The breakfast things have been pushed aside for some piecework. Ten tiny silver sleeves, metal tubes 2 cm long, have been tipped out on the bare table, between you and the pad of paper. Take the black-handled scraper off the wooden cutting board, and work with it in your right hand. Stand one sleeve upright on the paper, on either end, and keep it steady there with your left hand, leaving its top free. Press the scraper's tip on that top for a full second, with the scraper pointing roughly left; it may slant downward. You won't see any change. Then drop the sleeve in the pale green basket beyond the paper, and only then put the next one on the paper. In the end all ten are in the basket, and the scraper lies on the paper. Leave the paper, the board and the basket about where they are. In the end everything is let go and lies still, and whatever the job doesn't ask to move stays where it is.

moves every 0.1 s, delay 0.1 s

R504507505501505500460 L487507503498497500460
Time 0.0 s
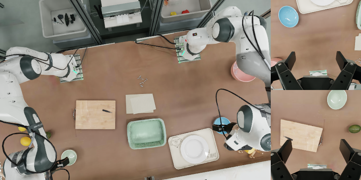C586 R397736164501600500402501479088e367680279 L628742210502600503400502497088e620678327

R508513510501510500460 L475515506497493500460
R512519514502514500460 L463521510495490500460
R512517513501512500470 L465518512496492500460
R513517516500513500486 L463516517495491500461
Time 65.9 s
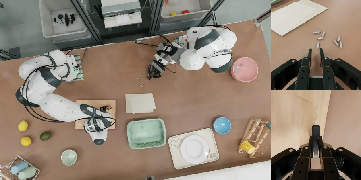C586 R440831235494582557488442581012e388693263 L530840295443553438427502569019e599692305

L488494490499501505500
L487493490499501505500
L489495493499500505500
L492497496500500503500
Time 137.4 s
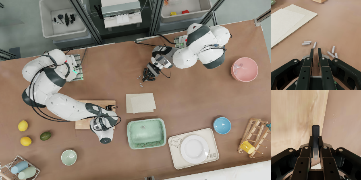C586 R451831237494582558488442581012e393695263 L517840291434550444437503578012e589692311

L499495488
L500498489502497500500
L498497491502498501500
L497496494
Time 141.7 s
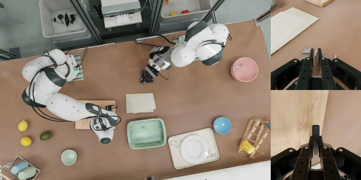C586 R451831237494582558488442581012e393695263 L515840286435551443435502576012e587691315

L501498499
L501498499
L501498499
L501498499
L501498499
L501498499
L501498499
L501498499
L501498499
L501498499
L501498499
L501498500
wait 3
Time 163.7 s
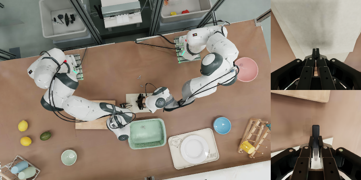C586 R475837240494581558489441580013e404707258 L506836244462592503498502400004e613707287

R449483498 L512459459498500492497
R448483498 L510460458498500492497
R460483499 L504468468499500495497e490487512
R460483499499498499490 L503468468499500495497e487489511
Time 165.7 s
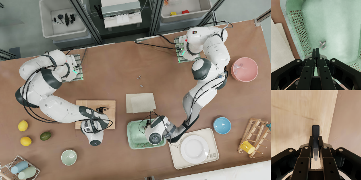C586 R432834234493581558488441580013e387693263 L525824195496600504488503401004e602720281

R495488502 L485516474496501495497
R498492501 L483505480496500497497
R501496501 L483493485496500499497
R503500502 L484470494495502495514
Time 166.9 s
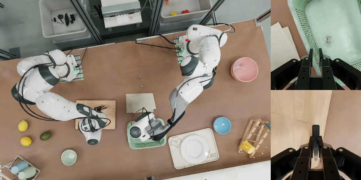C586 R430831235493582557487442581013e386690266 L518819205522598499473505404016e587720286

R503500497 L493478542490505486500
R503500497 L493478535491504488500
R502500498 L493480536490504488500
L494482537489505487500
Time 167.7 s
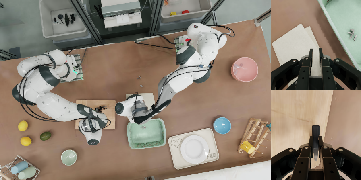C586 R431831234493582557487442581013e386691265 L516822228544589488462506408016e580713295

L495489539488507489500
L494487532489506491500
L493487533488506492500
L492488534487507492500
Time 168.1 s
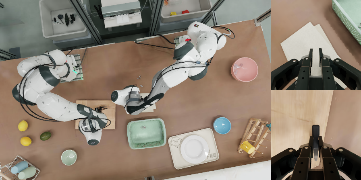C586 R431831234493582557487442581013e386691265 L516825240553582479455507411016e575711300

L493490538486509491500
L493488531488507493500e485483532
L492489533487508494500e483484533
L491488533487508494500
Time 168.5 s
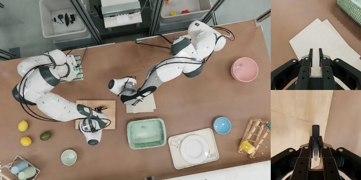C586 R431831234493582557487442581013e386691265 L516829252559575470448507415016e570711305

L491489537486510493500
L491487530487508495500
L490489532487508496500
L489491533487509496500
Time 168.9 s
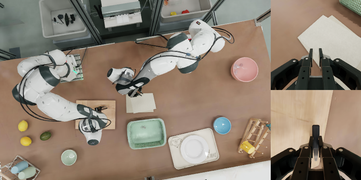C586 R431831234493582557487442581013e386691265 L515831262562568461441507419016e565711310

L489494536486509495500e479496536
L488494530488508496500e481497534
L487497528488508497500
L486498525488507498500
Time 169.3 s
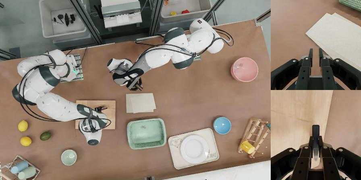C586 R431831234493582557487442581013e386691265 L515833273563560451435507425016e560712316

L487498521489505499500
L488498517490504500500
L488497513491504501500e487502525
L487495508492503502500e490499524
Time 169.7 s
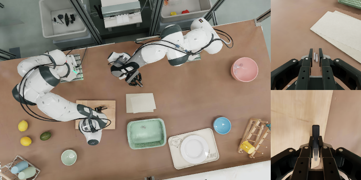C586 R431831234493582557487442581013e386691265 L515837281563553443430507429016e556714322

L487494505492502503500
L486496505494501504500
L486498504495500505500
L486500502495499505500
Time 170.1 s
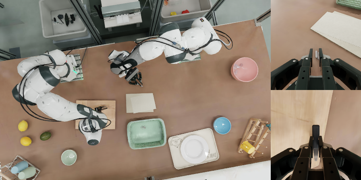C586 R431831234493582557487442581013e386691265 L515838281563550440428506430016e553716325

L485501502495499505500e492502518
L484500502495500505500e492501520
L482498503496500506500
L481495507497499506500
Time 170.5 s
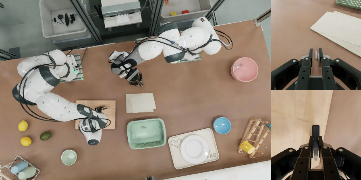C586 R431831234493582557487442581013e386691265 L516840280563548439428506431016e552717326

L482493507498498507500
L482493506498497507500
L483493506498497507500
L486493505498498506500
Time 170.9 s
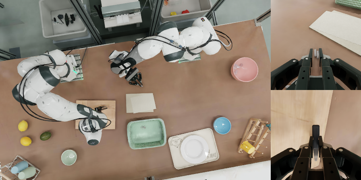C586 R431831234493582557487442581013e386691265 L515840281562548438428504431016e551717327

L491493505498499504500
L497495503
L501496501
L503498499
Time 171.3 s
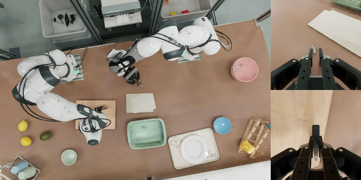C586 R431831234493582557487442581013e386691265 L511839282561549438429500430016e551717330

L504499499
L504500499
L503500501
L503500501
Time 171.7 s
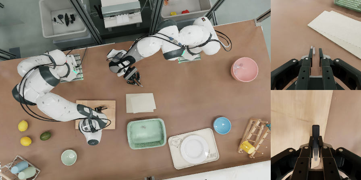C586 R431831234493582557487442581013e386691265 L511838282561549438429499430016e551717330

L502500501
hold
hold
hold
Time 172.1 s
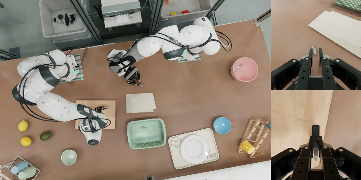C586 R431831234493582557487442581013e386691265 L512838282561549438429500430016e551717330

hold
hold
hold
hold
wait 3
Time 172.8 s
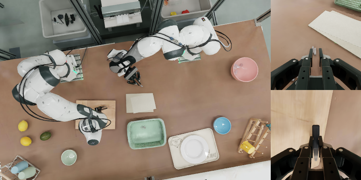C586 R431831234493582557487442581013e386691265 L512838282561550438429500430016e551716329

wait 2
L503503497
L505504495
L506506494
L505507494
L503508494e497501507
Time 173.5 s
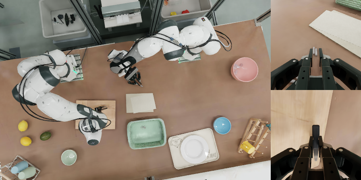C586 R431831234493582557487442581013e386691265 L513840281562550439429501429016e551716329

L501507495e495502510
L500506496
L499504499
L498504501
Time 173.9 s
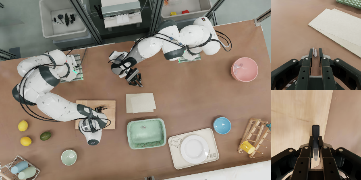C586 R431831234493582557487442581013e386691265 L514841280561551439429500430016e551716329

L498503501
L498503500e494503511
L499503500e495503511
L499502499
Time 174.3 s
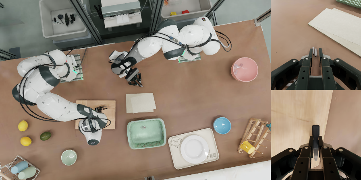C586 R431831234493582557487442581013e386691265 L514842280561551439429500429016e551716330

L498501500
L498501500
L498502500
L498502499
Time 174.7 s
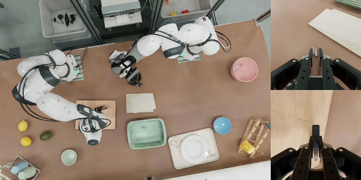C586 R431831234493582557487442581013e386691265 L514842280561550438429499430016e550717332

L499502499
L499502498
L498502499
L498502499
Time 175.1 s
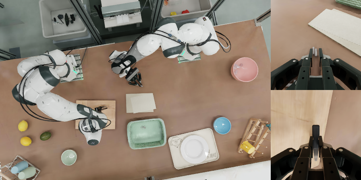C586 R431831234493582557487442581013e386691265 L514842280561549438429500430016e550717333

L498501500
L498501500
hold
hold
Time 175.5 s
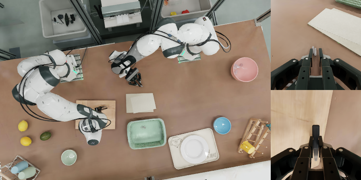C586 R431831234493582557487442581013e386691265 L514842280561550438429500430016e550717333

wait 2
L502499499
L504499497
L505499496
L506499495
L508500494e501496506
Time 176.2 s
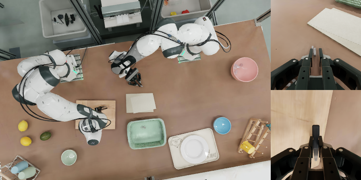C586 R431831234493582557487442581013e386691265 L514842280561550438429500430016e550717333

L508500493e501495507
L509500493
L508500495
L508500498
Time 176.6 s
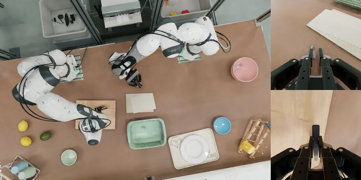C586 R431831234493582557487442581013e386691265 L515843277562549438429500429016e549717333

L507500500
L505496502
L504492504
L501489508e503489515
L498488511e502489518
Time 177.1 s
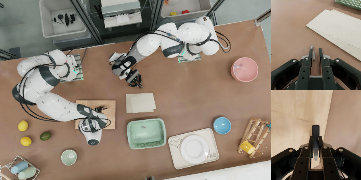C586 R431831234493582557487442581013e386691265 L515843277562549439429500429016e549717334

L496487511
L495487511
L496488509
L497489507
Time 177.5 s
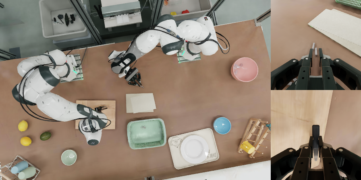C586 R431831234493582557487442581013e386691265 L513841281561550438429500430016e549717338

L498489506e501493513
L498489506e501494515
L499489504
L499491503
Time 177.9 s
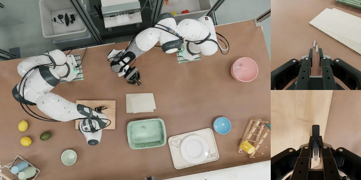C586 R431831234493582557487442581013e386691265 L511840283561550439429500429016e548717340

L500493501
L502494500
L503494499
L502494499
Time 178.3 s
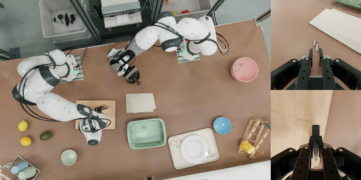C586 R431831234493582557487442581013e386691265 L511840283561549438429500430016e548717341

L502495500
L502496501
L503498502
L504499502
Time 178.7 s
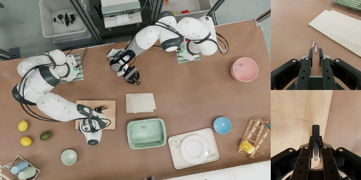C586 R431831234493582557487442581013e386691265 L511838283561550438429500430016e549716342

L504500501
L502501500
hold
hold
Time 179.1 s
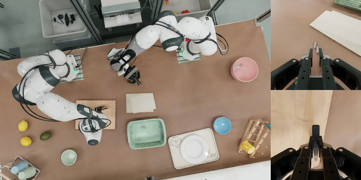C586 R431831234493582557487442581013e386691265 L512838283561549438429500430016e549715342

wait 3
L503502497
L506503493
L509504490
L510504489
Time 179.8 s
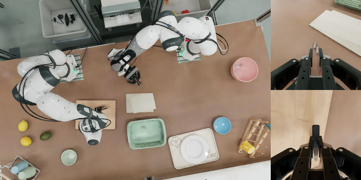C586 R431831234493582557487442581013e386691265 L513839282561550438429500430016e549715342

L508503490
L506503491e500499503
L505503491e500500505
L505503493
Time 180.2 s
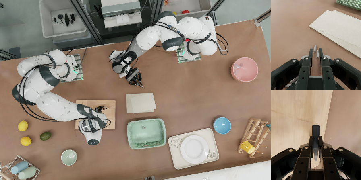C586 R431831234493582557487442581013e386691265 L515840279561550438429499429016e549715342

L504504497
L502505500
L501505501
L500505501
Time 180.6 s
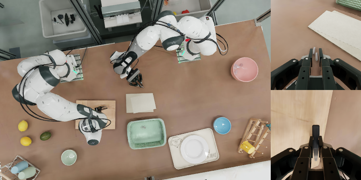C586 R431831234493582557487442581013e386691265 L516841278561550438429499430016e549715342

L500504501e496505508
L500504501e496505508
L499503500
L499503500
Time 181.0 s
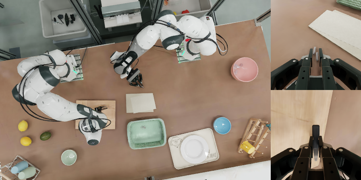C586 R431831234493582557487442581013e386691265 L516841279561550438429499430016e549715343

L499504500
L500504499
L500504498
L499503499
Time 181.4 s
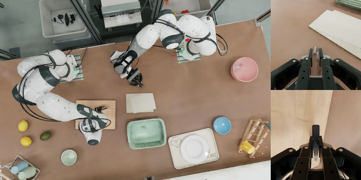C586 R431831234493582557487442581013e386691265 L517842279561550438429500430016e549715344

L498502499
L497500500
L496499500
L496499500
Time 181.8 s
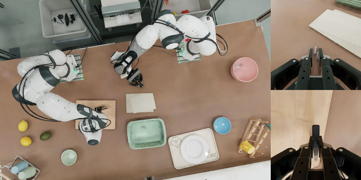C586 R431831234493582557487442581013e386691265 L517842279561550438429500430016e548716344

L498500499
hold
hold
hold
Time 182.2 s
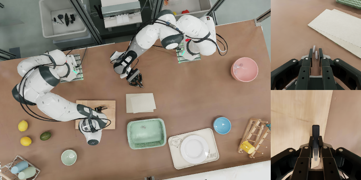C586 R431831234493582557487442581013e386691265 L516842279561550438429500430016e548716344

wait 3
L500501501
L500503501
L500503500500500499484
L500503500500500499484
L500503501500500500486
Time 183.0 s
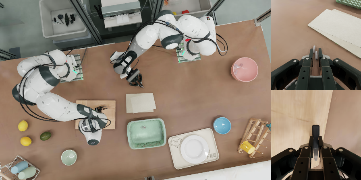C586 R431831234493582557487442581013e386691265 L516843278561550438429500430009e548716344

L500502501
L500502501
L500502501
L500502501
L500502501
L500502501
L500502501
L501495501503498503497
L501489500506496506497
L501484500511493511497
L502480499515490516497e529460486
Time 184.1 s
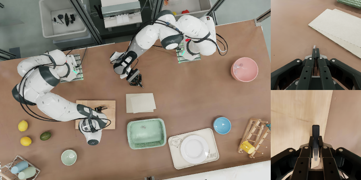C586 R431831234493582557487442581013e386691265 L515843279561553441431500428004e549715343

L504477497517489519497e536453483
L508474495517489520497
L510473496516489521497
L512475498516489521497
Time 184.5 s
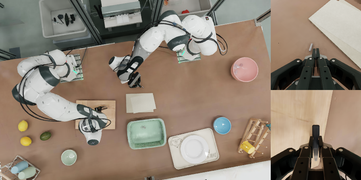C586 R431831234493582557487442581013e386691265 L513839277555572459441499420004e556707338

L512477500515489521497
L511478502514489521497
L510480503513490522497
L509480504512490522497
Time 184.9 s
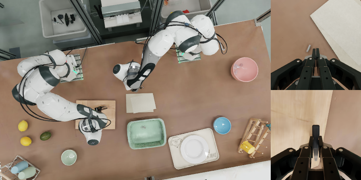C586 R431831234493582557487442581013e386691265 L513836274544586474450500413004e564699333

L509480504511490523497
L508480503511490523497
L507480502510490523497
L507481500509490523497
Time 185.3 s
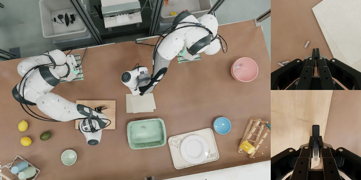C586 R431831234493582557487442581013e386691265 L513834273525596489462500408004e573693329

L505482497508490523497
L503483495507490523497
L500484490506489523497
L497486486505489523497
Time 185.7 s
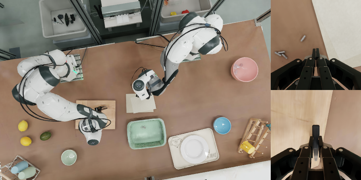C586 R431831234493582557487442581013e386691266 L511831268498600501476501403004e580689326

R515500502 L493489480503490521497
R530500505 L491491476502491518497
R541501507 L490493476501492516497
R551502507 L486497473501492515497
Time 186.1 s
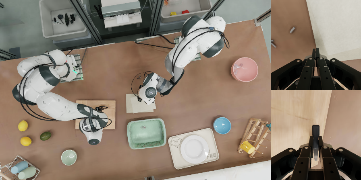C586 R433830235493582557487442581013e387691266 L508830262479598503486501401004e584689322

R557504507 L481500469500492515497
R557507505 L479501467500493515497
R559510505502503500490 L479504468500493514497
R560511505503503500490 L479506469500494513497
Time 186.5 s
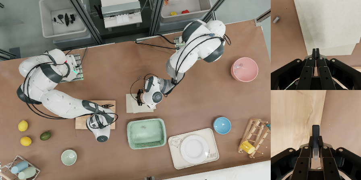C586 R447829239491583555486445582013e391692267 L503831252463593501497501400004e584692315

R558511505503503499490 L481506472499495512497
R559513506504503499490 L485508481499497508497
R559513507504503499490 L490511489499499505497
R549513505504503499490 L493508495499500503497
